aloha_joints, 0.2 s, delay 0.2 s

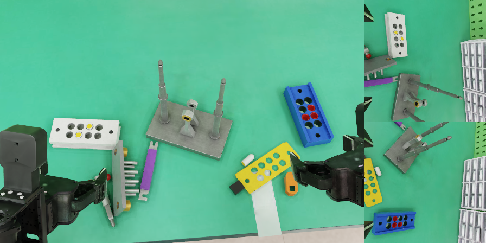R joints 2 -20 -9 -141 -75 88 -40, 415 -186 215, 71 24 -66, 28 -96 -5, 94. L joints 7 23 16 -143 78 87 40, 401 213 213, 73 -22 -65, -24 -97 6, 94. Camera 150 52 831, 47 -2 -88, -5 -100 0
[0.115, 0.395, 0.282, -2.488, 1.358, 1.523, 0.692, 0.88, 0.032, -0.357, -0.162, -2.457, -1.304, 1.534, -0.704, 0.87]

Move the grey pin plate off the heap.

[-0.049, 0.631, 0.043, -2.229, 1.891, 1.473, 1.178, 0.70, -0.140, -0.524, 0.044, -2.191, -1.808, 1.533, -1.146, 0.70]
